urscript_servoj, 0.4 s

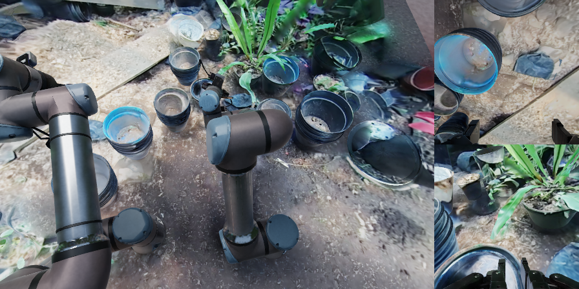R joints 105 -58 110 -191 -107 -149, 683 -9 138, 77 -9 -63, -29 -93 -22, 21. L joints 108 -115 107 -109 -99 16, 369 468 443, 48 -1 -88, -1 100 -2, 87. Camera -131 -17 1088, 46 0 -89, 3 -100 2
servoj([1.8316, -1.0199, 1.9228, -3.3279, -1.8683, -2.6018]) # right
rq_move(193) # right
servoj([1.8864, -2.0011, 1.8640, -1.8981, -1.7277, 0.2833]) # left
rq_move(1) # left

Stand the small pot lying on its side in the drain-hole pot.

servoj([1.8352, -1.0952, 1.9183, -3.2465, -1.8715, -2.5993]) # right
rq_move(71) # right
